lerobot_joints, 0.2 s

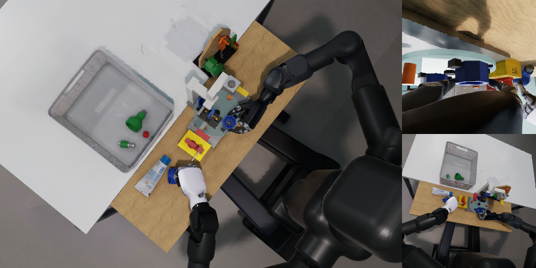R joints -54 -48 83 -5 -103 5 -35, 380 -66 64, 60 51 -62, -64 77 1, 45, tips -31 90 162, -35 152 177, -32 94 110, -52 98 108, -68 101 103. L joints -31 50 -43 -32 63 -2 -42, 388 175 47, 32 22 -92, 58 -81 1, 49, tips -7 103 161, -6 175 166, 9 105 109, 27 109 111, 48 115 108. Camera 356 140 1351, 6 -8 -99, -81 -59 0
{"right_j1.pos": -53.8, "right_j2.pos": -48.1, "right_j3.pos": 82.7, "right_j4.pos": -4.8, "right_j5.pos": -103.4, "right_j6.pos": 5.4, "right_j7.pos": -35.4, "right_grip.pos": 74, "right_thumb_x.pos": -30.5, "right_thumb_y.pos": 90.2, "right_thumb_z.pos": 161.9, "right_index_x.pos": -34.8, "right_index_y.pos": 152.5, "right_index_z.pos": 176.5, "right_middle_x.pos": -31.9, "right_middle_y.pos": 93.9, "right_middle_z.pos": 110.4, "right_ring_x.pos": -51.7, "right_ring_y.pos": 97.7, "right_ring_z.pos": 107.6, "right_little_x.pos": -67.6, "right_little_y.pos": 101.1, "right_little_z.pos": 103.0, "left_j1.pos": -31.2, "left_j2.pos": 50.0, "left_j3.pos": -43.0, "left_j4.pos": -32.2, "left_j5.pos": 62.6, "left_j6.pos": -1.6, "left_j7.pos": -41.6, "left_grip.pos": 80, "left_thumb_x.pos": -6.9, "left_thumb_y.pos": 103.4, "left_thumb_z.pos": 161.1, "left_index_x.pos": -6.0, "left_index_y.pos": 175.0, "left_index_z.pos": 166.4, "left_middle_x.pos": 9.1, "left_middle_y.pos": 105.5, "left_middle_z.pos": 109.0, "left_ring_x.pos": 27.3, "left_ring_y.pos": 109.5, "left_ring_z.pos": 110.8, "left_little_x.pos": 47.8, "left_little_y.pos": 115.2, "left_little_z.pos": 108.1}

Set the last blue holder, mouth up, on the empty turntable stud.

{"right_j1.pos": -53.8, "right_j2.pos": -48.1, "right_j3.pos": 83.0, "right_j4.pos": -4.7, "right_j5.pos": -103.4, "right_j6.pos": 5.0, "right_j7.pos": -35.3, "right_grip.pos": 89, "right_thumb_x.pos": -30.5, "right_thumb_y.pos": 89.9, "right_thumb_z.pos": 162.0, "right_index_x.pos": -34.8, "right_index_y.pos": 154.9, "right_index_z.pos": 176.5, "right_middle_x.pos": -31.9, "right_middle_y.pos": 93.9, "right_middle_z.pos": 110.3, "right_ring_x.pos": -51.7, "right_ring_y.pos": 97.7, "right_ring_z.pos": 107.6, "right_little_x.pos": -67.6, "right_little_y.pos": 101.1, "right_little_z.pos": 103.0, "left_j1.pos": -31.2, "left_j2.pos": 50.0, "left_j3.pos": -43.0, "left_j4.pos": -32.2, "left_j5.pos": 62.6, "left_j6.pos": -1.6, "left_j7.pos": -41.6, "left_grip.pos": 76, "left_thumb_x.pos": -6.8, "left_thumb_y.pos": 103.6, "left_thumb_z.pos": 161.1, "left_index_x.pos": -6.0, "left_index_y.pos": 175.4, "left_index_z.pos": 166.4, "left_middle_x.pos": 9.1, "left_middle_y.pos": 105.5, "left_middle_z.pos": 109.0, "left_ring_x.pos": 27.3, "left_ring_y.pos": 109.5, "left_ring_z.pos": 110.8, "left_little_x.pos": 47.8, "left_little_y.pos": 115.2, "left_little_z.pos": 108.0}
